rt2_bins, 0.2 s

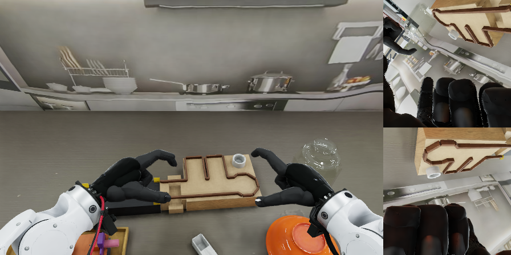R 450 -176 154, 9 80 -59, -99 5 -9, 93, tips -55 -103 177, -62 -218 173, -13 -137 112, 2 -131 102, 13 -132 90. L 420 42 199, -8 -96 -26, 99 -11 9, 64, tips -20 116 187, -17 195 185, 2 139 117, 13 138 107, 27 128 86. Camera 73 -8 682, 73 0 -68, 1 -100 1

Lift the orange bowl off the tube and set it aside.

0 122 118 122 114 129 132 0 128 128 128 128 128 128 128 128 128 128 128 128 128 128 128 123 122 123 140 128 120 106 130 130 128 130 126 128 128 128 128 128 128 128 128 128 128
